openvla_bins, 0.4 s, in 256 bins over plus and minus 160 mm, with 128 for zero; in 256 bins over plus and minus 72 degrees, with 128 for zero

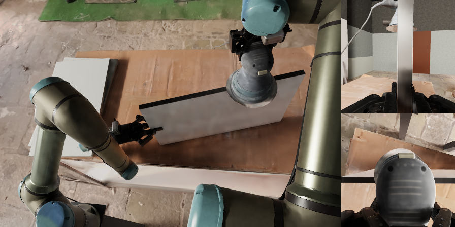R 234 -167 710, 16 45 88, -98 20 7, 75. L -46 51 994, 97 -21 -9, 15 87 -46, 20. Camera 1073, -16 -45 -88

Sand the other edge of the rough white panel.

147 124 126 128 128 128 101 128 128 128 128 128 128 0
